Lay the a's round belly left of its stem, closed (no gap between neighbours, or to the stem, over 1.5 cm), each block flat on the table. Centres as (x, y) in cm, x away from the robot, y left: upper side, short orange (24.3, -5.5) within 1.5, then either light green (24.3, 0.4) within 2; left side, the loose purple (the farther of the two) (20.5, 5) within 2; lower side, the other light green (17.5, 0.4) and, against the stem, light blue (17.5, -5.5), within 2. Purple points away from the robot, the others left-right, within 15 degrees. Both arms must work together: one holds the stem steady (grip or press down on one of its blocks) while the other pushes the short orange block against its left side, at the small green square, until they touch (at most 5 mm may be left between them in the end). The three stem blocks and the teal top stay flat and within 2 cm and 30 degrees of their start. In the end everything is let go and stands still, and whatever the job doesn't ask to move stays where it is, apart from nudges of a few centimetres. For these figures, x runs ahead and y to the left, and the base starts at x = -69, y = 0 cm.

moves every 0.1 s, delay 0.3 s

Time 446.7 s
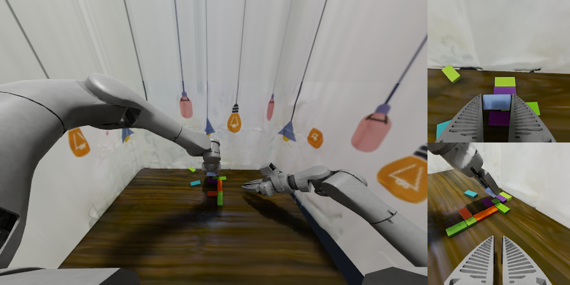C527 R541630373443564551566500575015e610589253 L496633403498583556600500503056e445503323 E500527

L498498492
L497498490500500500490e503490497
L498498487e504489497
L502496488501502500504
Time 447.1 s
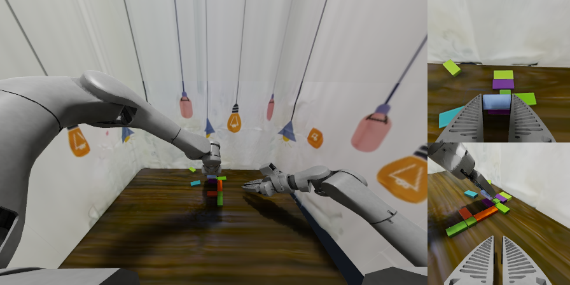C527 R541630373443564551566500575015e610589253 L496633398498582557600500503056e444501322 E500527

L502498486
L500498487501501500490
L498498487
L498498492501500500504
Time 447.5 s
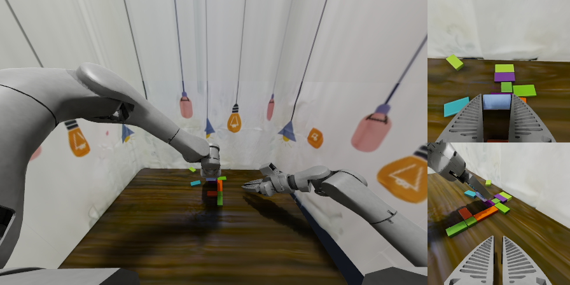C527 R541630373443564551566500575015e610589253 L496633392499583556600500502056e444499322 E500527

L498498492e504492497
L498498490500501500490e505491497
L502497487
L501498486501501499504
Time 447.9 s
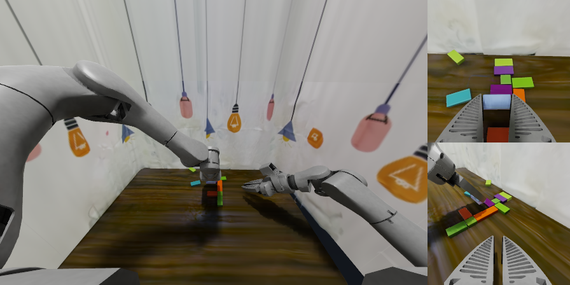C527 R541630373443564551566500575015e610589253 L495633388498582557600500503056e444498321 E500527

L499499486
L498498487500500500490
L499498487e506493497
L499498492501500500504e508493498
